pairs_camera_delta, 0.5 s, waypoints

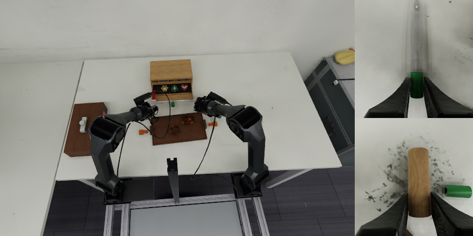R 176 -41 1081, 31 7 95, 80 51 -31, 27. L -182 -14 1072, -20 9 97, 88 -42 22, 17. Camera 954, -1 -49 -87

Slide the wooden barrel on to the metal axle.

R: position x=-9 y=+16 z=-52 rotation rx=-1.3 ry=-15.4 rz=-25.0 grip=-11 | L: position x=+15 y=-11 z=-69 rotation rx=+7.9 ry=+6.0 rz=+32.4 grip=-16
